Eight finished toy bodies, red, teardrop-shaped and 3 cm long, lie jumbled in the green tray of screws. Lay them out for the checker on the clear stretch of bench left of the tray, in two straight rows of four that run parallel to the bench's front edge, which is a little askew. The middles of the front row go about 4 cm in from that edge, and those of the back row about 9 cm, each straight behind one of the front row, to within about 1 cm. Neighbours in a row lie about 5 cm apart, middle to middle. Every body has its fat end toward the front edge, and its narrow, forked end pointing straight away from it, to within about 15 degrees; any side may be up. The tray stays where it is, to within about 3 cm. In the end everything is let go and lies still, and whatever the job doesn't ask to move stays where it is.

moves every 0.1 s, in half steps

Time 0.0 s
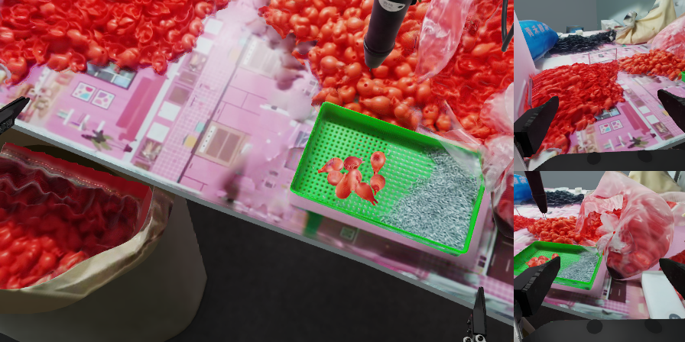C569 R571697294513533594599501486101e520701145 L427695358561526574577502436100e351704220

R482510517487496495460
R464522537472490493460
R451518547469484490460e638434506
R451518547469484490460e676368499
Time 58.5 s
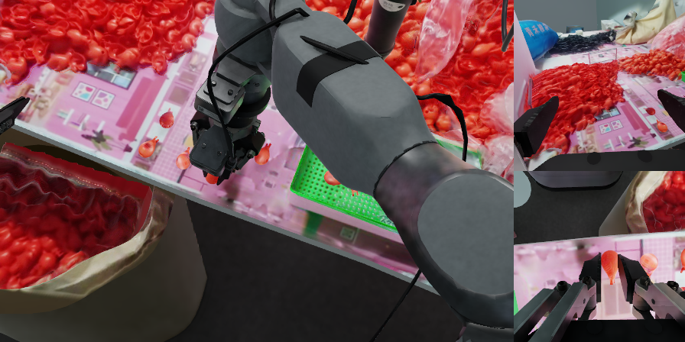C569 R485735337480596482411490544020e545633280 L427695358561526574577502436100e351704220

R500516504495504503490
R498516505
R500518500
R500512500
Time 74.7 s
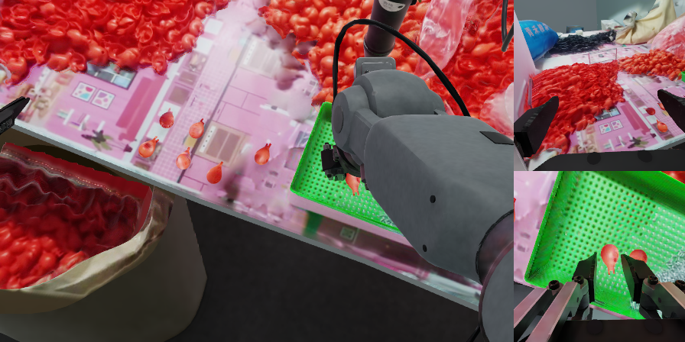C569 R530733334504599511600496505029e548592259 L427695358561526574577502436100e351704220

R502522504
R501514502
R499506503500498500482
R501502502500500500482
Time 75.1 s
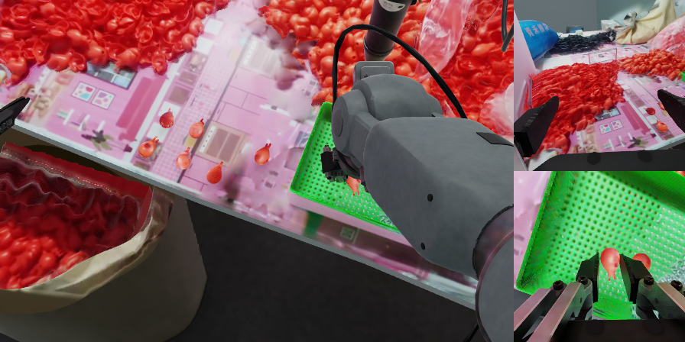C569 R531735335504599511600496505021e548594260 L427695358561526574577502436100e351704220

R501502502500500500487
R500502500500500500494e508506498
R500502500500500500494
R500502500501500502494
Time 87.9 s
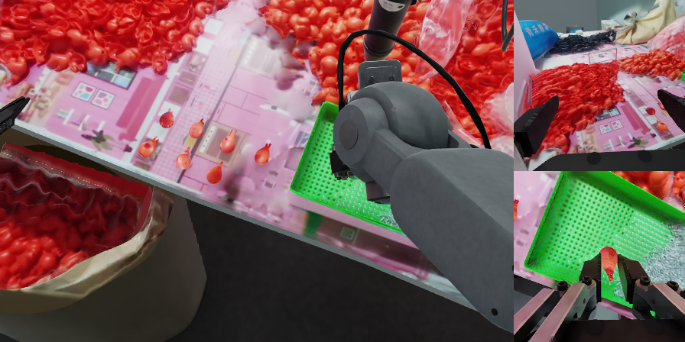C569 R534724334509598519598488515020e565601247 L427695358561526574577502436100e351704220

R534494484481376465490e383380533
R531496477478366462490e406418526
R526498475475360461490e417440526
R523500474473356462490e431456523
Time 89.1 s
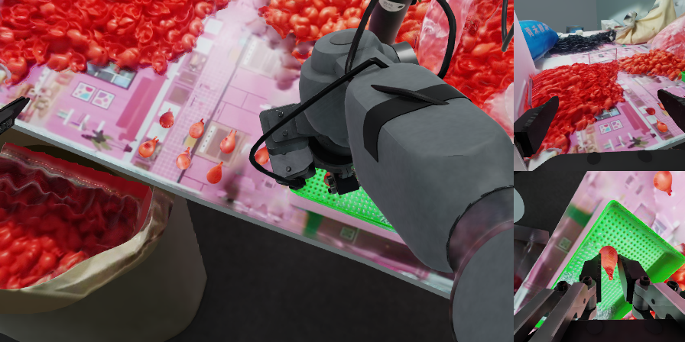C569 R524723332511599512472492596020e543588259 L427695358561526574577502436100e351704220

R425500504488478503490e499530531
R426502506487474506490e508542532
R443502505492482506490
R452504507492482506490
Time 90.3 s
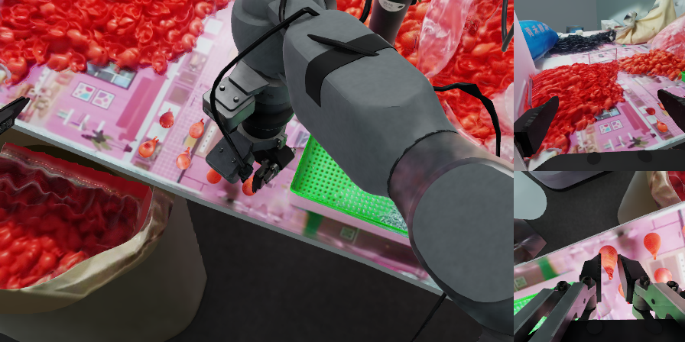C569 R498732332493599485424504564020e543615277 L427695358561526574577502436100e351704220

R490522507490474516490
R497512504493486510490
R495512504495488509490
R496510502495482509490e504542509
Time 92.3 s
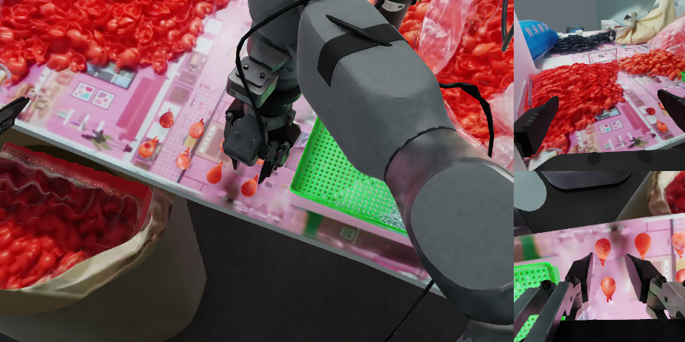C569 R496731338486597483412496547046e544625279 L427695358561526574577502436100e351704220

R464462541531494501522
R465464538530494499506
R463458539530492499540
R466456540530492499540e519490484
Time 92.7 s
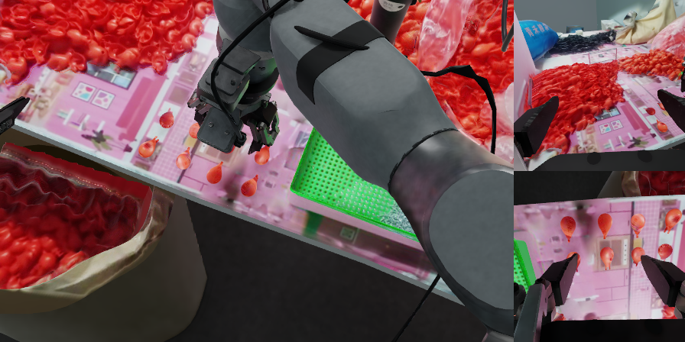C569 R490723349487599505410487541079e546618276 L427695358561526574577502436100e351704220

R466456540530492499530e522498485
R459458539529494502512
R474474519516496501500
R492488502
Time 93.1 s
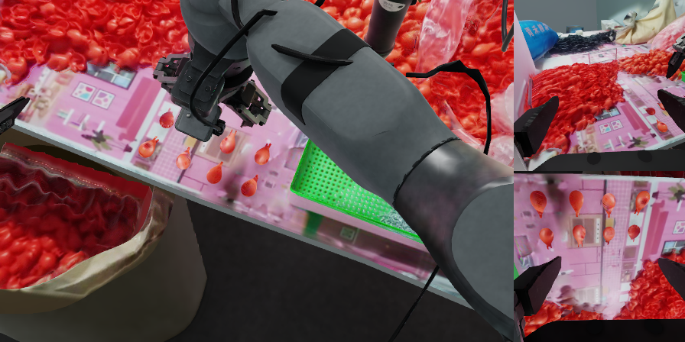C569 R484717355487597520409480535099e548617275 L427695358561526574577502436100e351704220

hold
hold
hold
hold
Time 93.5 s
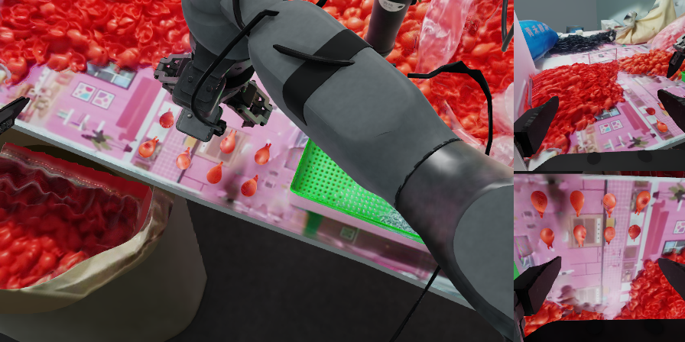C569 R484717355487597520409480536099e548617274 L427695358561526574577502436100e351704220

hold
hold
hold
hold
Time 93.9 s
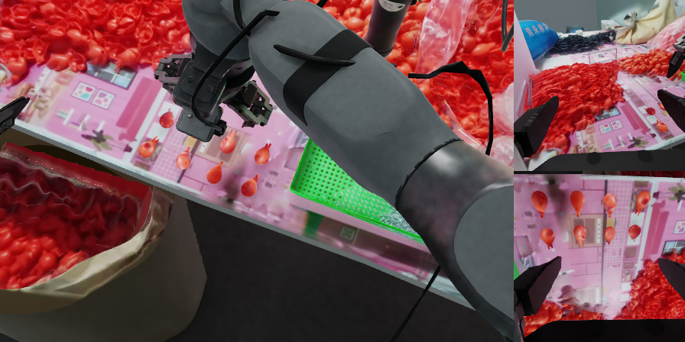C569 R484717355487597520409480536099e548617274 L427695358561526574577502436100e351704220

hold
hold
hold
hold
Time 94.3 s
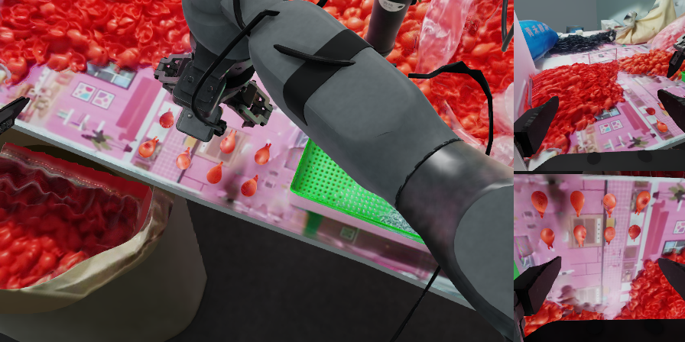C569 R484717355487597520409480536099e548617274 L427695358561526574577502436100e351704220

done
